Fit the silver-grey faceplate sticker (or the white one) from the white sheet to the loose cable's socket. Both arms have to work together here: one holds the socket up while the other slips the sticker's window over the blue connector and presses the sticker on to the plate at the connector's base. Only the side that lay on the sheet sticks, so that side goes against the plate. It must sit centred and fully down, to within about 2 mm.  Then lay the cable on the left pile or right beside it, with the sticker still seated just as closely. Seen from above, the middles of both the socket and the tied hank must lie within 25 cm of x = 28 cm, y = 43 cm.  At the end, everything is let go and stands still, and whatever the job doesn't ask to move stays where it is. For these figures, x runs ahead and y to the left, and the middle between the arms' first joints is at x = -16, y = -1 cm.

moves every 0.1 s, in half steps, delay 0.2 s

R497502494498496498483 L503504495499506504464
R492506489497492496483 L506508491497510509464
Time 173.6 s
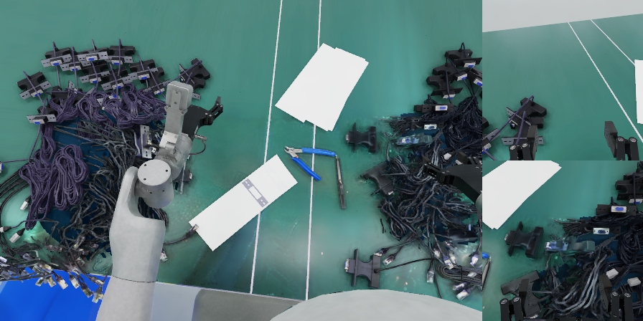C567 R610675327488558580599500515071e589668206 L479677367525528593596500473071e449670229

R484512477493486493489 L513514481497522519475
R476516468490480492500 L519518472494532525492
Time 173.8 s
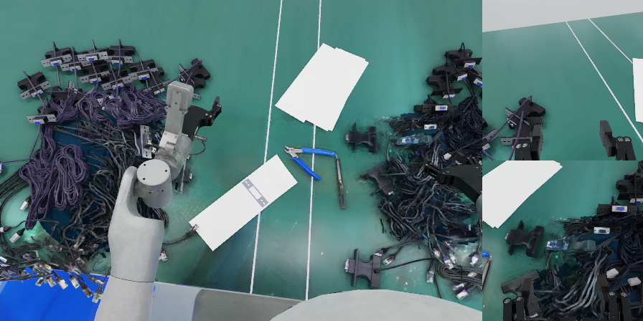C567 R610676326487559580599499516061e589668206 L480677367527529592596502471052e447670229

R475518462490476490500 L519522468493536532500
R475520460490476490500 L521520468495536531500
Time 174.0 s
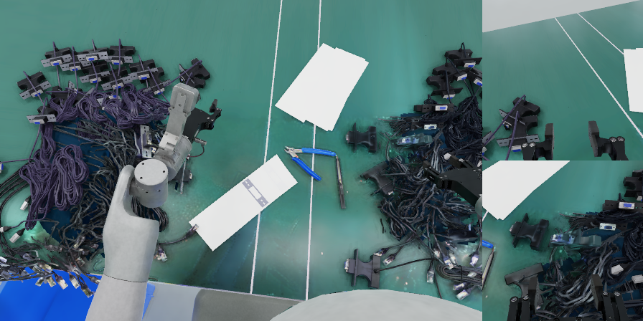C567 R608677324484561577598498522055e592667204 L482679364533532589592508462037e442668229

R474522458488474488500 L521522468495536531500
R474522458488474488500 L521522468494538534500
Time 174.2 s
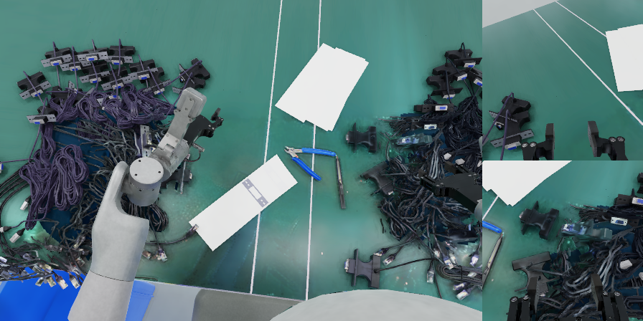C567 R605678320480564574595495530055e596665201 L484681361541538583585517450036e435666231

R474520458488474488500 L521520470494538534500
R472522458488476488500 L521520470495538531500
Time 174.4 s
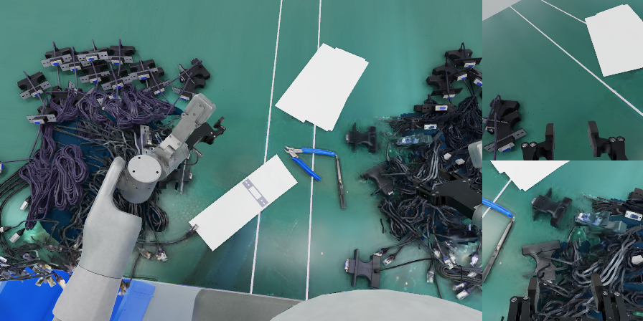C567 R602680316476568569592493539055e600663198 L486683357547545576575525439036e429663233

R474522458488476488500e554460472 L521522468495538531500
R472520458488474490500e560454473 L519522470493538532500
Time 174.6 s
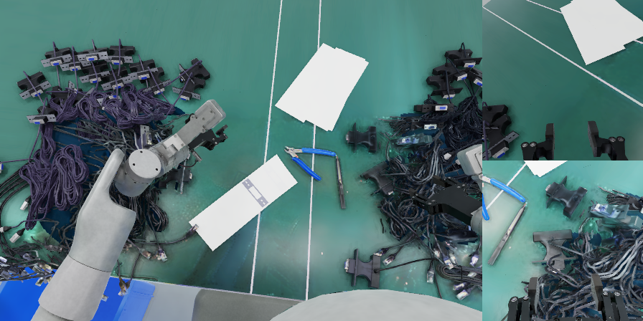C567 R599683311472573563587491549055e605660195 L490686353553554566559533426036e422658238

R478522457487474486500 L519520470493536532500
R476522458490474488500 L517520473495536531500
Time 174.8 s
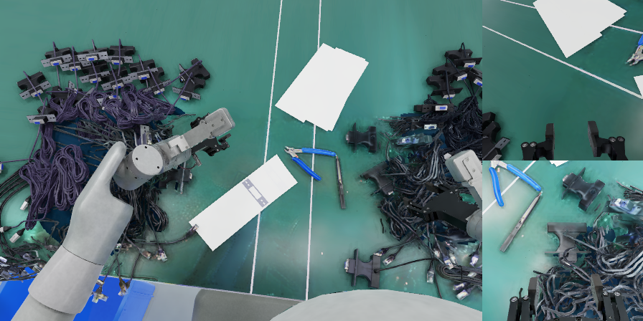C567 R597684308470575559583491555055e608657193 L491688350554559560549536420036e419655241

R474522456490474488500 L519522470495538531500
R474522456488474488500e554448493 L519520470495538531500
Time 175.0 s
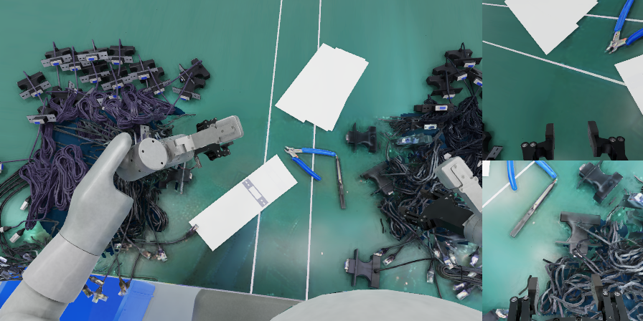C567 R594686304468578553577489562055e613653191 L493690347555567551533538414036e417652246

R472520458488474488500e559440498 L519518470495538531500
R480522457487474486500 L519520472495538531500
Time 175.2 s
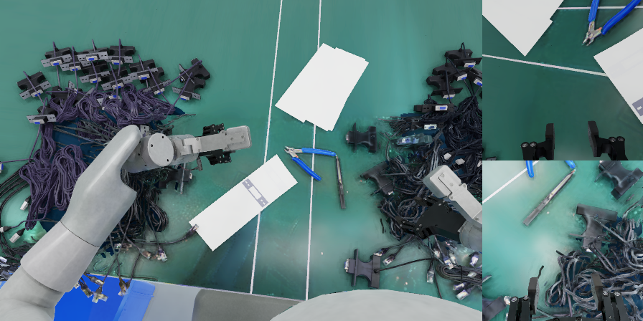C567 R590688299466582546570489571055e618648190 L496693343552575540512539409036e416648252

R476520458488474488500 L519520472495538531500
R474520458488474488500 L523518471495538531500
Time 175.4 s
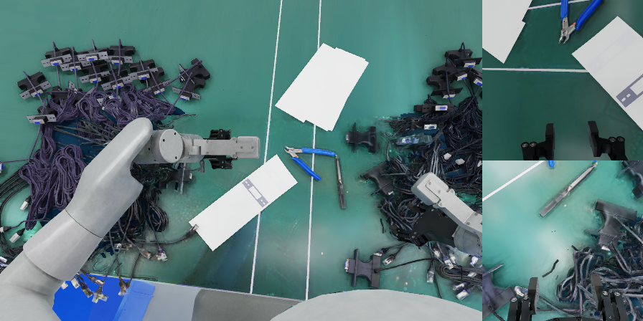C567 R589690296466585541564489576055e622644190 L497695340549580533499539408036e416646256

R474520458490474490500e544448517 L523518471495538529500
R475518460490474490500e544442521 L523518471493538530500e525464563
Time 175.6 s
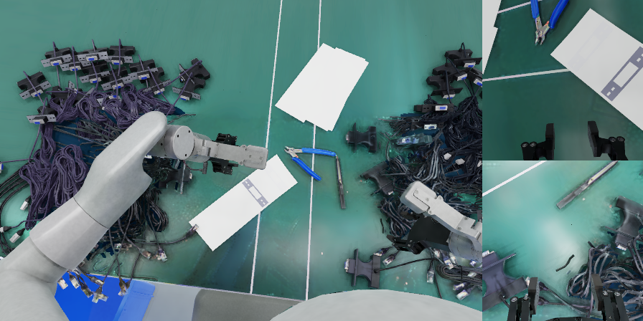C567 R586692292466588534557490582055e625641191 L499697337544586525482536408036e418644261

R480520457487474486500 L523520469493538532500e528458564
R477516459488474488500 L519518472496538533500
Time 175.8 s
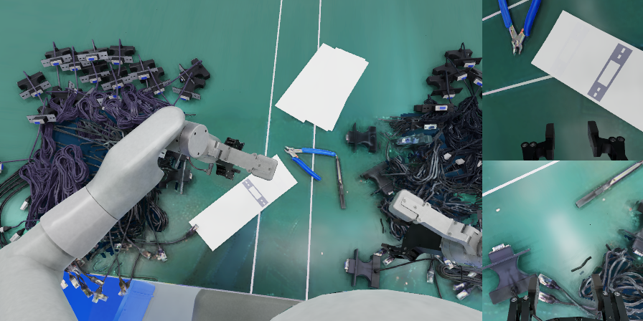C567 R583694288466590529549491587055e629636193 L501699333537591517466531411036e420641267

R475516462490474488500 L521520472495538531500
R475516464490474490500e525464538 L523520471495538529500
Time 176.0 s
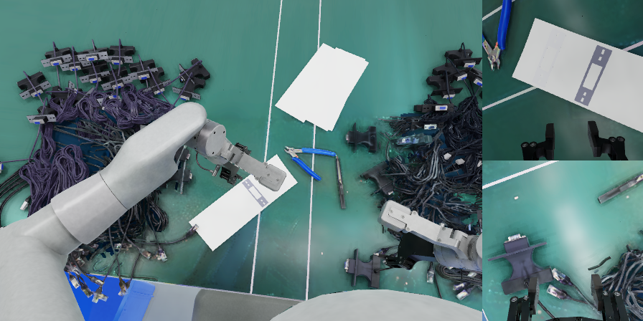C567 R581696283468592521541493591055e632632195 L503702330528595511451524416036e424638273

R475514464490476490500e523466541 L523518471495536529500e549452558
R485512470494476487500 L520518474495536529500e552434564
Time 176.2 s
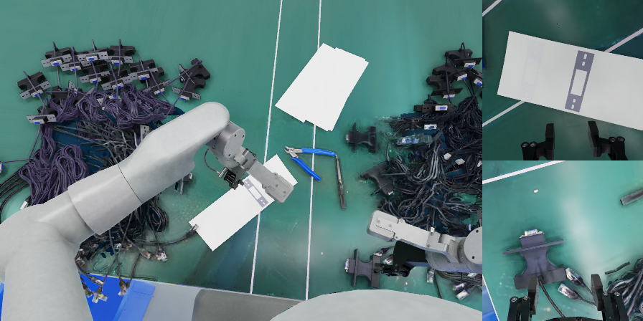C567 R578698279469594514532496595055e634630198 L505704327518598506438516423036e429636278

R484506478495482493500 L510510488498526523500
R487504486497490496500 L507506493500516514500
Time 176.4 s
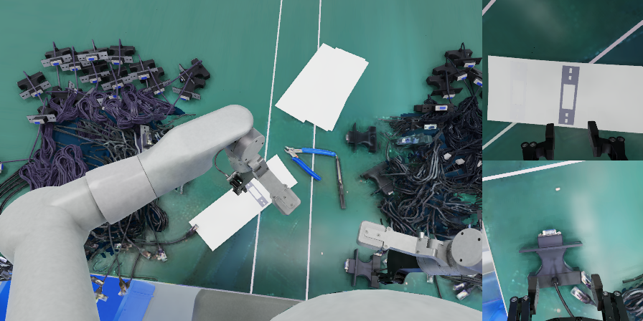C567 R576700275472596509524498597055e636627202 L508706323509600501428507431036e434631283

R495502495e507486515 L501504496499508506500
R495500497e506486511 Le505486507
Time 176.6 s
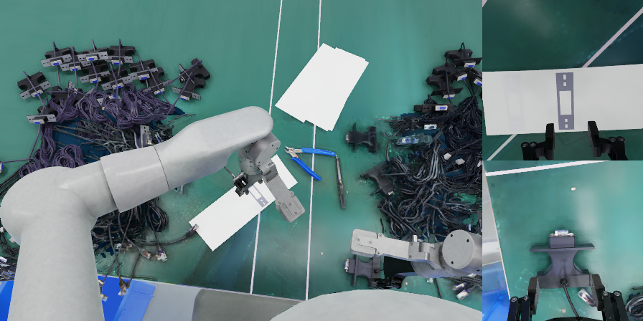C567 R575701273474596506519499598055e637627204 L509707322502600500422502437036e438627288

R505498503 Le503490506
hold
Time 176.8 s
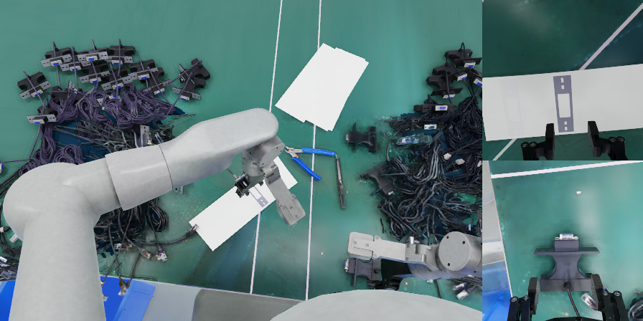C567 R574701272474596505518500598055e637626205 L509707321501600500420500439036e439626288

hold
hold
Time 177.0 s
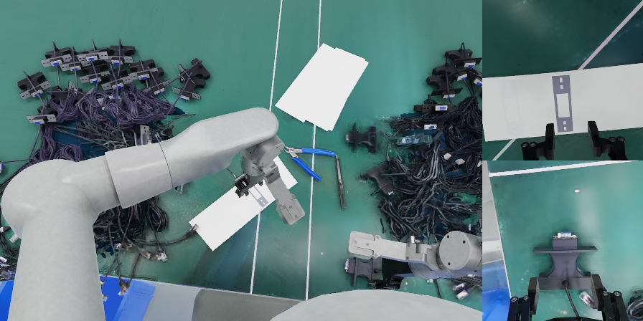C567 R574701273474596505517499598055e637625205 L509707321500600500420500440036e439625289

hold
R506518499498502498500 L504518501
R510536500498504498500 L509534503500498502500
R502546502 L508546501
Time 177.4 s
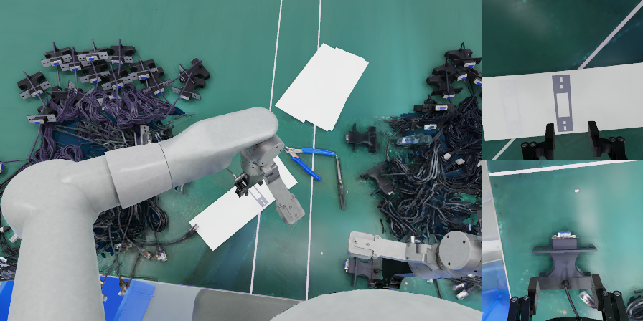C567 R574702273475597505517499598055e637625205 L509708322500600500420500439036e439625289

R496546499 L508546499500498500500e520490511
R491532497e497508505 L504532497e515478514
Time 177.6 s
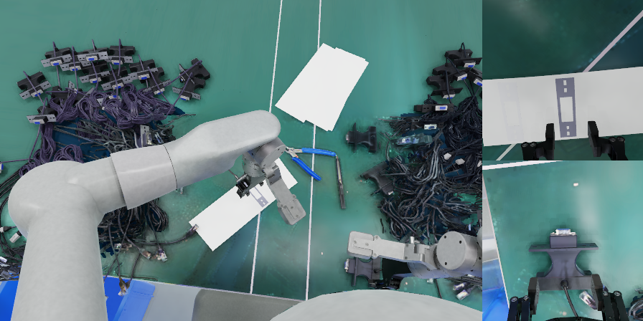C567 R576707273476597505519500598055e636627205 L510713323500600500421500439036e441626289

R492526499e499506506 L495516505
R497522505 L499512504
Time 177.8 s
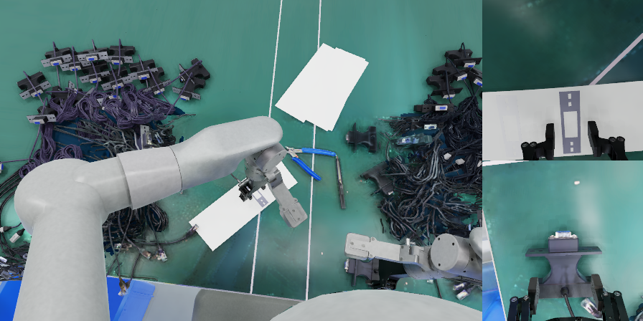C567 R575710273475597505519500598055e636629205 L511716322500600500421500438036e443626290

R494522503 L500512500
R492518501 L502510498e508480511
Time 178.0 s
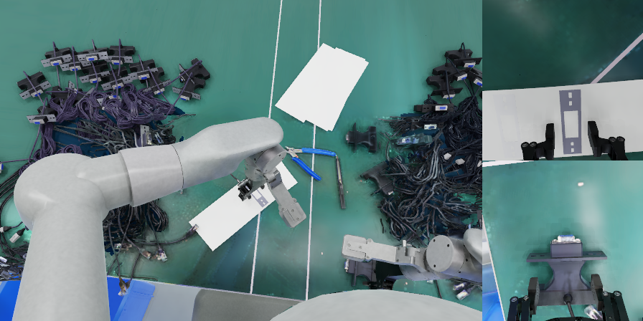C567 R575712273475597504519500598055e636629206 L511717322500600500422500438036e443625290

R494512501 L500506498e508472513
R494510503 L496502503
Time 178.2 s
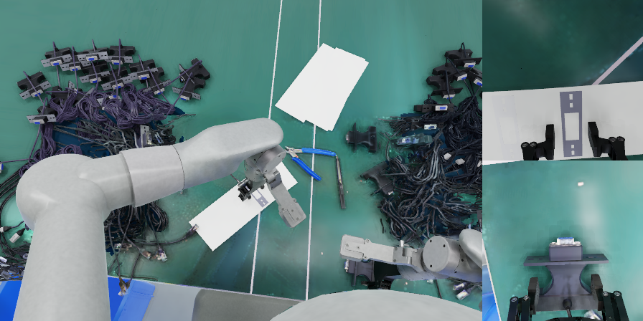C567 R574714273475597504519500598055e635631206 L511719322500600500422500438036e444624291

R494512503 L498504500
R494516503 L498504500
